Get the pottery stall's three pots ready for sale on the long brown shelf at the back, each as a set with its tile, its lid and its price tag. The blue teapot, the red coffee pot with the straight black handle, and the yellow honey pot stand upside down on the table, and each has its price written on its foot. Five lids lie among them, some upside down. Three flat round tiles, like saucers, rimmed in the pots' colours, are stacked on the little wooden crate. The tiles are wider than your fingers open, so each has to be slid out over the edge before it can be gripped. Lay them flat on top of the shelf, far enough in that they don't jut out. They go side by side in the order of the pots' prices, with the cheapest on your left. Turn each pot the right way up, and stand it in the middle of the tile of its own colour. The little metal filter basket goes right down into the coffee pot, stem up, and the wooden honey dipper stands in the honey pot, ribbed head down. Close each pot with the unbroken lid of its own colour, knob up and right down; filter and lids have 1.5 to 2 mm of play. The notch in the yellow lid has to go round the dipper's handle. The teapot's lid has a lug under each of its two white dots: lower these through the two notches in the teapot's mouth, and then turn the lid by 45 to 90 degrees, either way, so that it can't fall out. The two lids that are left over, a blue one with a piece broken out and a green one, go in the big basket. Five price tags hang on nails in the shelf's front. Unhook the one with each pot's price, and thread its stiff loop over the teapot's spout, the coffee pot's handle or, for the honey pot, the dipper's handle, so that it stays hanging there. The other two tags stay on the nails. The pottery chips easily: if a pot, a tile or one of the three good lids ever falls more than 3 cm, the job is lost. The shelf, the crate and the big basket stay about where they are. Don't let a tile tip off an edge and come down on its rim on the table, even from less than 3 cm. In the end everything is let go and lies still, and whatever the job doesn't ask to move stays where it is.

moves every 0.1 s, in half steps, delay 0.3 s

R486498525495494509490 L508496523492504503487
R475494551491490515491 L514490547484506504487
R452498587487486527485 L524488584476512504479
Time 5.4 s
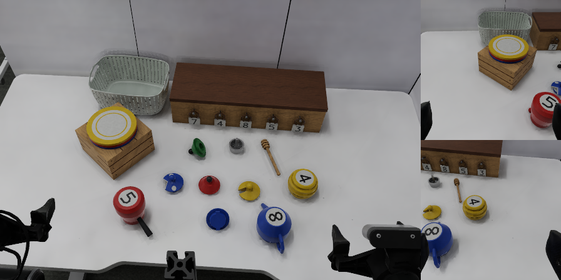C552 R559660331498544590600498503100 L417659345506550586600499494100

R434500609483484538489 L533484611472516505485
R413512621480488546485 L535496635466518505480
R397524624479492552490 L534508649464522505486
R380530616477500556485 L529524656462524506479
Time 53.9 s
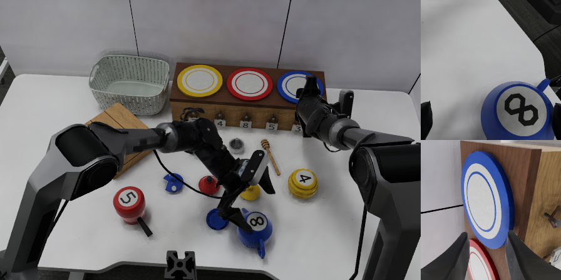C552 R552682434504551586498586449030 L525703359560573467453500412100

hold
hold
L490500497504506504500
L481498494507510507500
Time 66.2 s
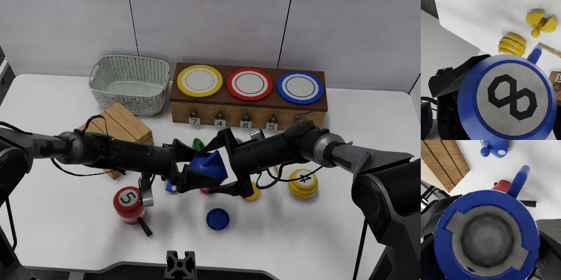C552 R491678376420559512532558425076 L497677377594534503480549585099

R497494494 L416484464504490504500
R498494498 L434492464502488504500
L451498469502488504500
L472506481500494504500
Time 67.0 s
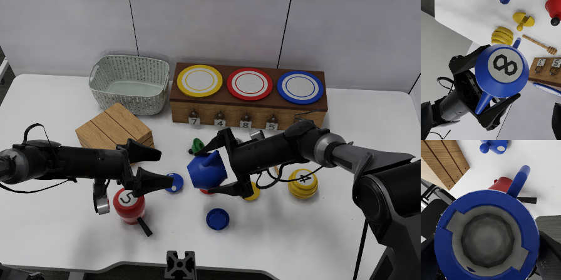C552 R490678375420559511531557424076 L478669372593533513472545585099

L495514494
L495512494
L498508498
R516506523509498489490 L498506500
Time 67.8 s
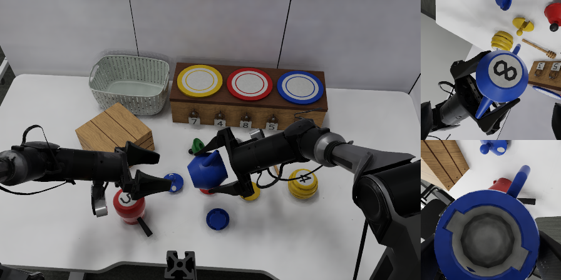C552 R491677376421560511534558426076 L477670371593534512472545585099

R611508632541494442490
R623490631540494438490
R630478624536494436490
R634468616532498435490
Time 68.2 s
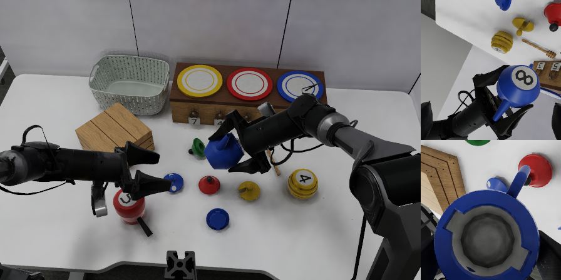C552 R501679390435574519553561441076 L477670371593534512472545585099

R635462614530502433490
R636464618528506431490
R634466622528508431490
R623484627528508433490
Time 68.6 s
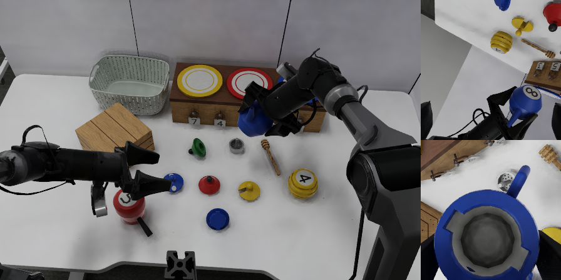C552 R520675409462587532575549456076 L477671371593535513472545585099

R611496628528508437490
R588516620525504445490
R569528610522500454490
R546528586517496464490
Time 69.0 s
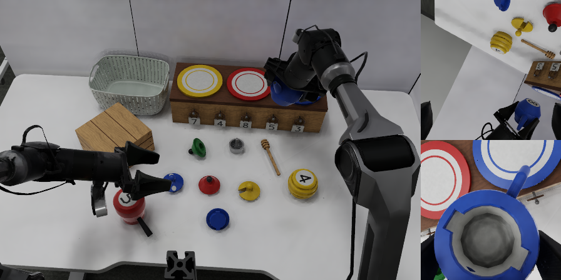C552 R539672428496589545588524460076 L477671371593535513472545585099

R531522567516494474490
R518508544513496485490
R511494531511496491490
R506488524512496495490
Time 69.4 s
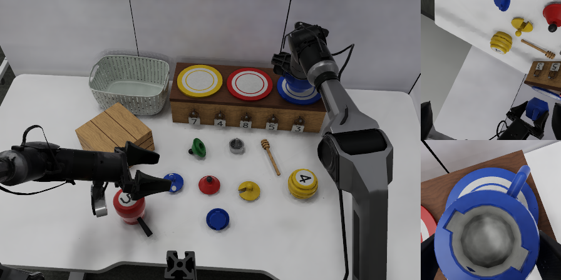C552 R550680443518584551592504461076 L477671371593535513472545585099

R506486522510496497490
R506488520510496497490
R506488520510496497490
R504492516508496497490
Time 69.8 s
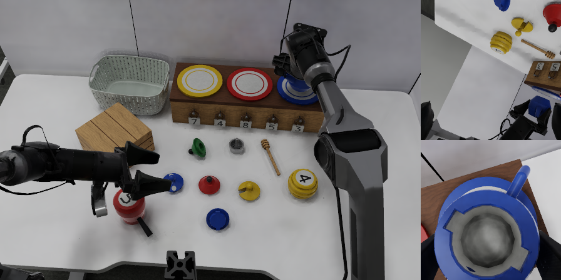C552 R551681445520583552592502461076 L477671371593535513472545585099

R503496510
R503498506
hold
hold
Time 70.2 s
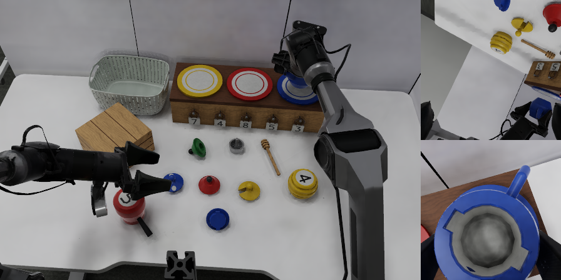C552 R550679446519581555593503463076 L477671371593535513472545585099

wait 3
R506508503
R509516505502502498490
R509522507
R507526505
R504528504
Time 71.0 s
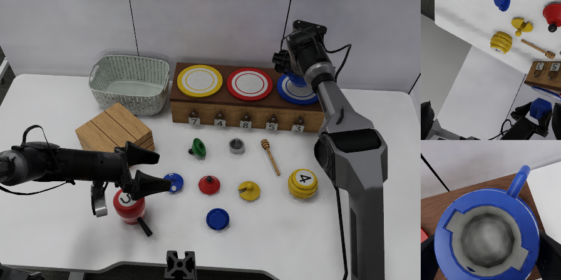C552 R551679447520580556593503464076 L477671371593535513472545585099

R504524502
R502522500
R502522498
R500518498
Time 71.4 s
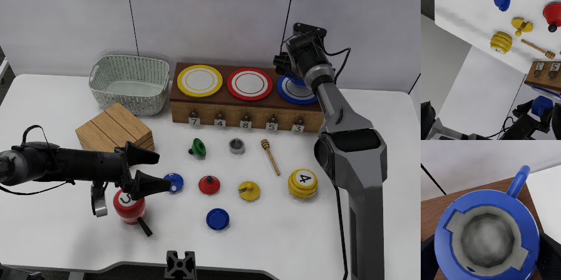C552 R552683449521579557593502464076 L477671371593535513472545585099

R500516498
R500516496
R502512496500502500507
R502510496
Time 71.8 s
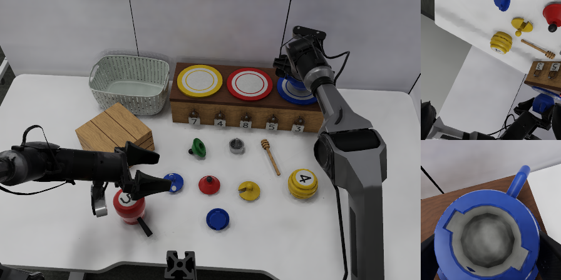C552 R552685449521579557593502464076 L477671371593535513472545585099

R502506496
R499506494
R499506494
R499506494498502500514
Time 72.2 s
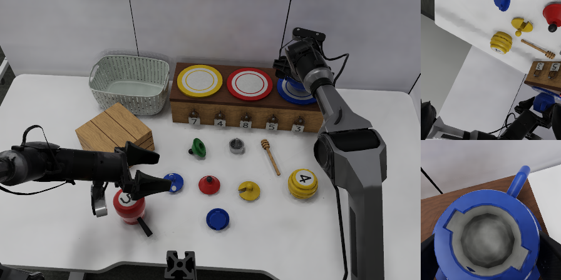C552 R553686450521579558593502464076 L477671371593535513472545585099

R499506494
R499506494498502500496
R498504496498500500491
R498504498498500500495
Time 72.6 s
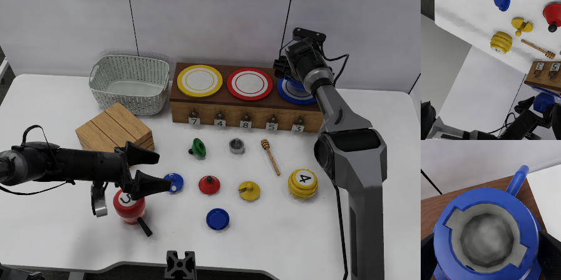C552 R553686449521579558593502463084 L477671371593535513472545585099

hold
hold
hold
R500502498498500500521
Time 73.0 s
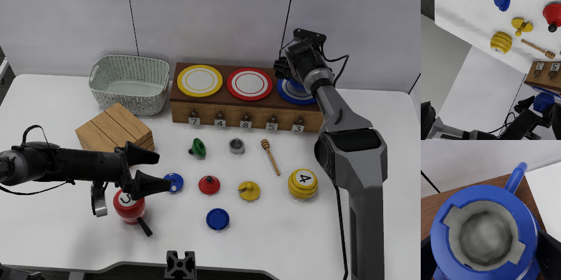C552 R553686449522579558593502463079 L477671371593535513472545585099

R500502500498500500521
R500502500498500500511
hold
R498504500
R496506498
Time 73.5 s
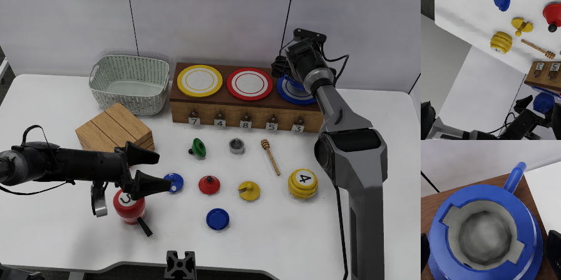C552 R553686449522579557593502463099 L477671371593535513472545585099

R498506500
hold
hold
hold
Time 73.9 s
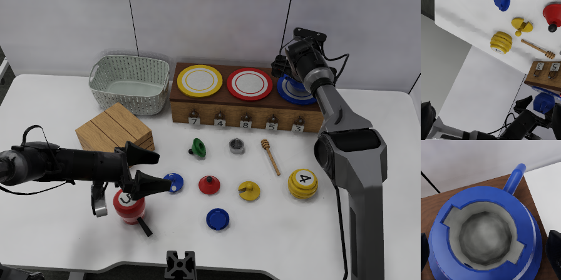C552 R553685449522579557593501463099 L477671371593535513472545585099

hold
hold
R493482489 L521514508494490503496
R488468479 L542528518488480505500
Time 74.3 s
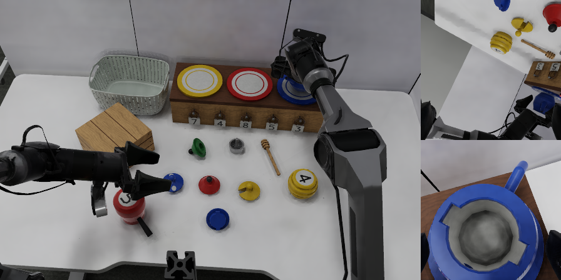C552 R553686449522579557593501463099 L477671371593535513472545585099

R485456469 L565554524479466514493
R482446463 L575570529474454521494
R487450467 L573578523473446533492
R491458473 L568576518474444543494
R496474482 L557560507472442547492
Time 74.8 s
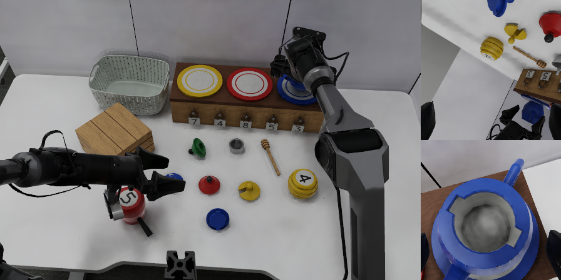C552 R551681445521580557593501463099 L485680373587544522457549576092

R499488488 L546548498470440545494
R499494492 L533536489464438542494
R499496494 L526532477460440540500
R500494496 L521532464451444535500
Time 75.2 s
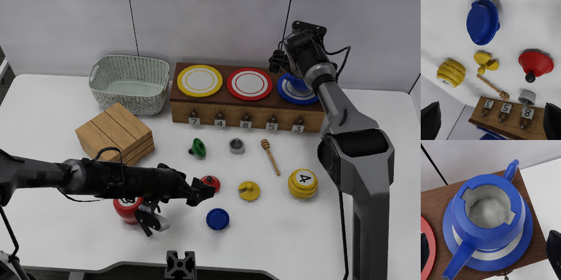C552 R550676443521579557593501463099 L493692375566566536428543554084

R500494496 L518530458449446531500
R500494496 L514526458450452525500
R502496498 L514524458452456521500
R502496498 L513518465461466514500
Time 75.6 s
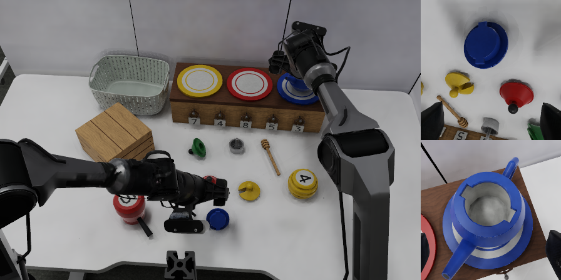C552 R550676442521580557593502463099 L496701372533588535405530513080

L513512471469474509500
L510502483482486504500
L507496491490492501500
L504492498
